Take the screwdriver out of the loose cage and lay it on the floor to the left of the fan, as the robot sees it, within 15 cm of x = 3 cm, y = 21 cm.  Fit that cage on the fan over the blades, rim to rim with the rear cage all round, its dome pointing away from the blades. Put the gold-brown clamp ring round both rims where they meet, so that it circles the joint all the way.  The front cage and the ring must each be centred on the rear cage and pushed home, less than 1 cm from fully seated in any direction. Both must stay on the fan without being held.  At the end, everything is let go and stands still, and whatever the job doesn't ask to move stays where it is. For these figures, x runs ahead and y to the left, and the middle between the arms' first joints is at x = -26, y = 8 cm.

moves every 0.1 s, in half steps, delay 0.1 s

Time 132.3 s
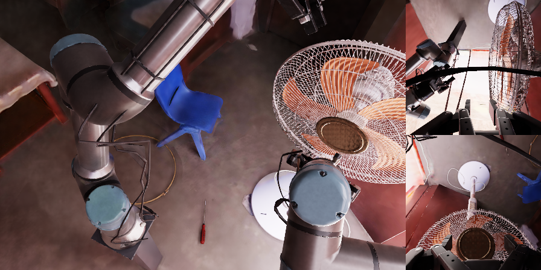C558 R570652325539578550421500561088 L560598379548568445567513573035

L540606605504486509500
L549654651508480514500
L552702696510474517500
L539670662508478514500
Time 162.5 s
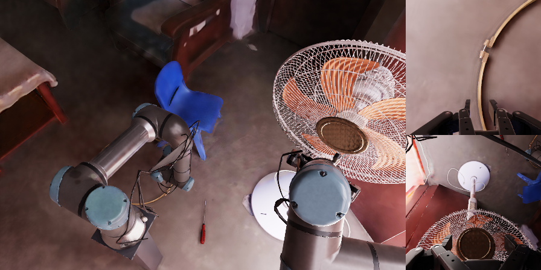C558 R570652325538578550421500561088 L458912439500600500405500531035

L497510497500496500500
L497510497
L497510497498496501500
L497510497498494501500
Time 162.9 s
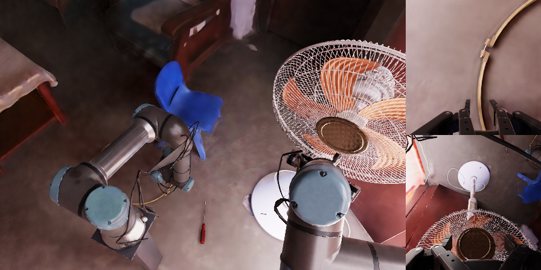C558 R570652325538578550421500561088 L458913439500600500405500530035

L497510497
L497510497
L497510497
L497510497500496500500
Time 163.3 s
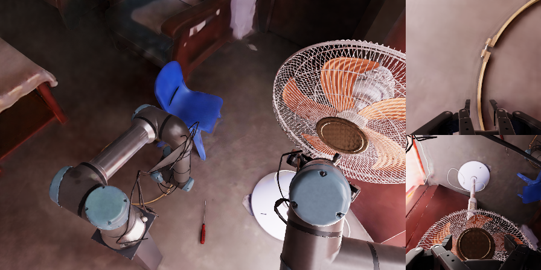C558 R570652325538578550421500561088 L458914440500600500404500528035

L497510497
L497508497
L497508497
L497508497
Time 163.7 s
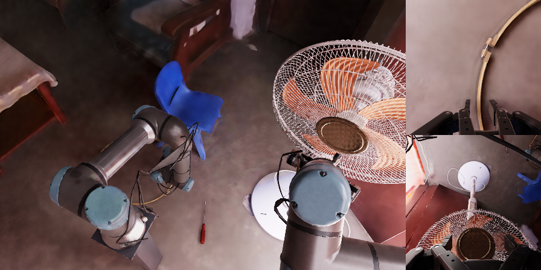C558 R570652325538578550421500561088 L458915439500600500404500527035

L498508496
L498508496
L499508498
L499508498
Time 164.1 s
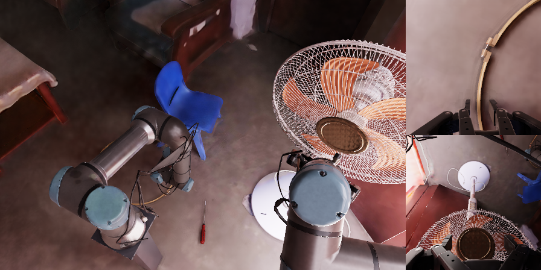C558 R570652325538578550421500561088 L458915439500600500404500527035

L499508498
L498508496
L498508496
L498508496
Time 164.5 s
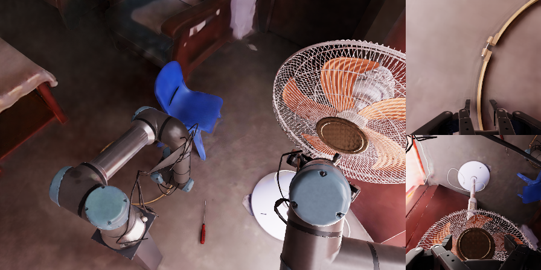C558 R570652325538578550421500561088 L458916440500600500404500527035

L498506496
L498504496
L498504496
L498502496
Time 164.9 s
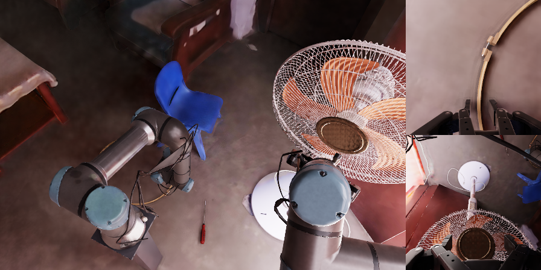C558 R570652325538578550421500561088 L458916440500600500404500527035

L498502496
L498502496
L498502496
L498502496
hold
L499500498500498500465
L500500500500498500465
L500500500500500500465
hold
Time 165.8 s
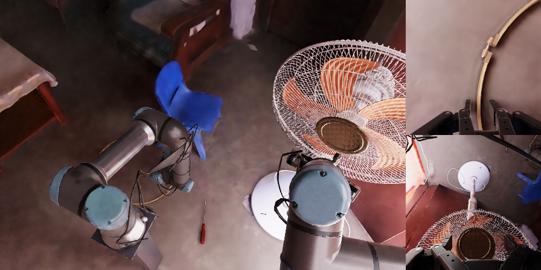C558 R570652325538578550421500561088 L457917439500600500404500526029

L500500500500500500476
L500500500500500500491
hold
hold
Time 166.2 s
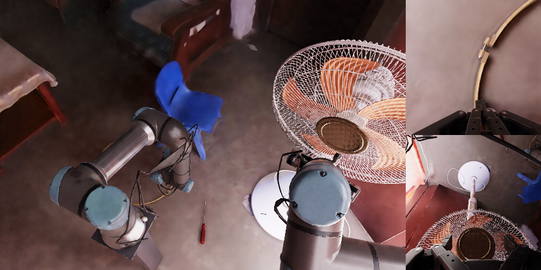C558 R570652325538578550421500561088 L457917439500600500404500526003

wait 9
L503498501
L504498500
L506498499
L508498499
L508498499
L509498500
L509498500
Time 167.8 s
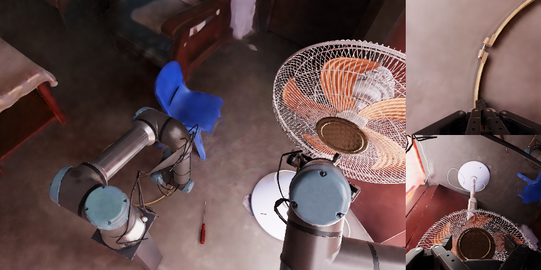C558 R570652325538578550421500561088 L458917439500600500403500526003

L509498500
L509498500
L509498500
L509498500
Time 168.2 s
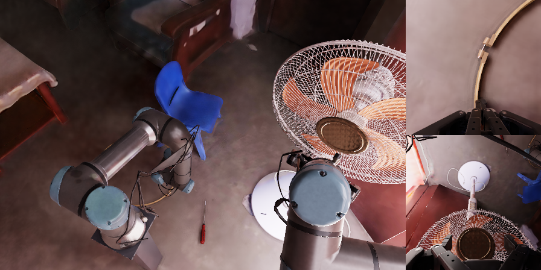C558 R570652325538578550421500561088 L459917438500600500403500526003

L509498500
L509498500
L509498500
L511498500
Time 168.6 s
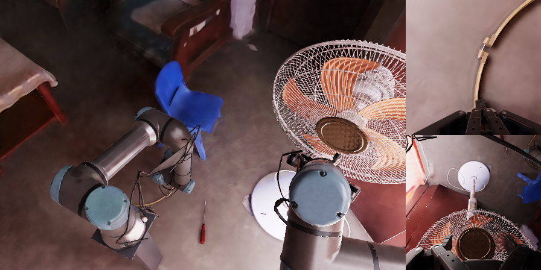C558 R570652325538578550421500561088 L460917438500600500403500526003

L509498500
L509496500
L509496500
L509496500
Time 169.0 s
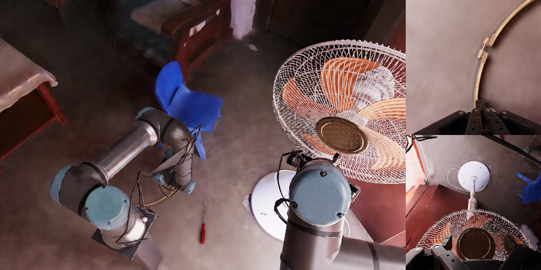C558 R570652325538578550421500561088 L460917438500600500403500526003

L509496500
L509498500
L511498500
L511498500
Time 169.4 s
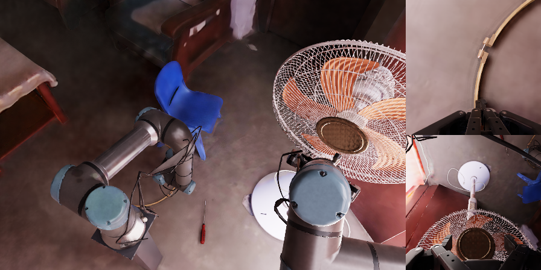C558 R570652325538578550421500561088 L461917437500600500403500526003

L509498500
L507498501
L505498502
L503498503
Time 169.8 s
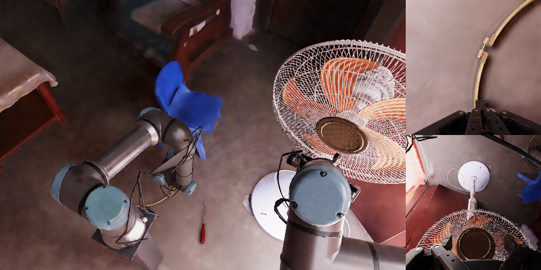C558 R570652325538578550421500561088 L462917437500600500403500526003

L503498503
hold
hold
hold
hold
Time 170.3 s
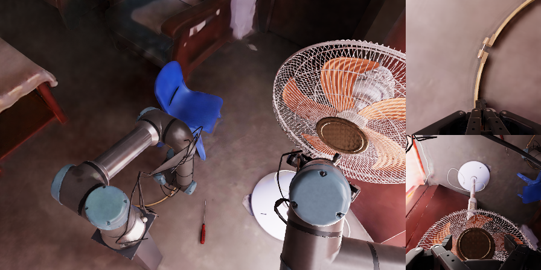C558 R570652325538578550421500561088 L463916438500600500403500526003

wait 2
L509500496
L521500493
L533500490
L541500488
L544500487
L535500491
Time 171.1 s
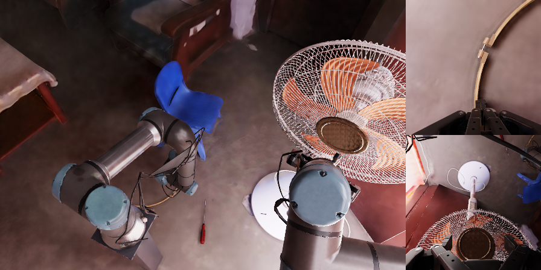C558 R570652325538578550421500561088 L466916437500600500403500526003

L537500490
L537500490
L542500490
L545500489
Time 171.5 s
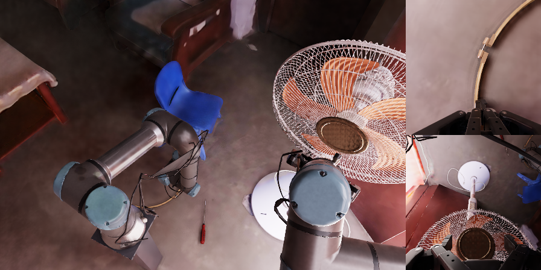C558 R570652325538578550421500561088 L471916435500600500403500526003

L547500488
L537500490
L538500492
L538500492
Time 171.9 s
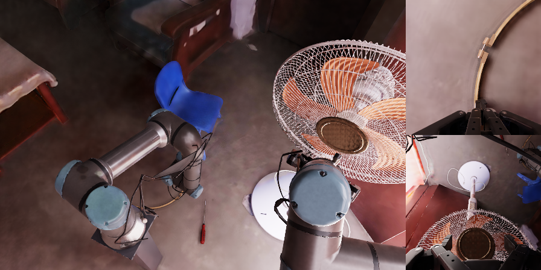C558 R570652325538578550421500561088 L476916434500600500403500526003

L538500492
L540500491
L537500490
L535500491
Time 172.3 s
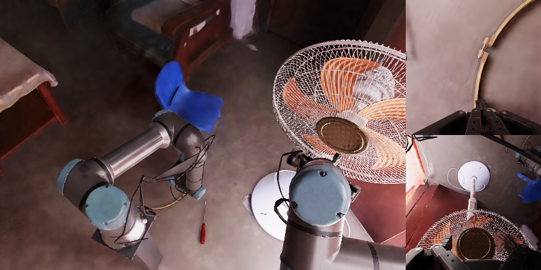C558 R570652325538578550421500561088 L480916433500600500403500526003

L530500493
L526500495
L524500494
L522500495
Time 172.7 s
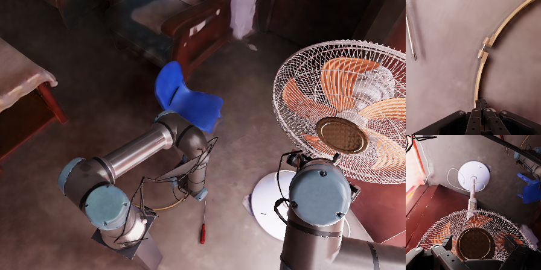C558 R570652325538578550421500561088 L484916432500600500403500526003

L522500495
L520500496
L518500496
L516500497
